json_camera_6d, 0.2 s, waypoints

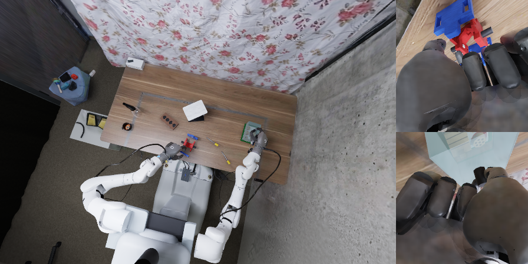R 400 -10 1213, -22 -44 87, -93 37 -5, 16, tips -25 -157 232, -23 -181 231, 0 -139 141, 17 -145 132, 34 -150 121. L -104 147 1183, 28 30 91, 31 -93 21, 25, tips -40 151 233, -40 186 233, -8 139 139, 10 147 132, 30 150 125. Camera 1305, 0 -20 -98
{"right": {"position": [0.400, -0.010, 1.213], "rotation": [0.303, 0.818, 0.489, -0.927, 0.372, -0.049], "gripper": 0.016, "thumb": [-0.025, -0.157, 0.232], "index": [-0.023, -0.181, 0.231], "middle": [0.000, -0.139, 0.141], "ring": [0.017, -0.145, 0.132], "little": [0.034, -0.150, 0.121]}, "left": {"position": [-0.104, 0.147, 1.183], "rotation": [-0.910, -0.220, 0.352, 0.307, -0.927, 0.215], "gripper": 0.025, "thumb": [-0.040, 0.151, 0.233], "index": [-0.040, 0.186, 0.233], "middle": [-0.008, 0.139, 0.139], "ring": [0.010, 0.147, 0.132], "little": [0.030, 0.150, 0.125]}}

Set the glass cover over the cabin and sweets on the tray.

{"right": {"position": [0.399, -0.007, 1.225], "rotation": [0.302, 0.818, 0.489, -0.926, 0.373, -0.053], "gripper": 0.000, "thumb": [-0.025, -0.157, 0.232], "index": [-0.023, -0.181, 0.231], "middle": [0.000, -0.139, 0.141], "ring": [0.017, -0.145, 0.132], "little": [0.034, -0.150, 0.121]}, "left": {"position": [-0.104, 0.147, 1.183], "rotation": [-0.910, -0.220, 0.352, 0.307, -0.927, 0.214], "gripper": 0.025, "thumb": [-0.040, 0.151, 0.233], "index": [-0.040, 0.186, 0.233], "middle": [-0.008, 0.139, 0.139], "ring": [0.010, 0.147, 0.132], "little": [0.030, 0.150, 0.125]}}
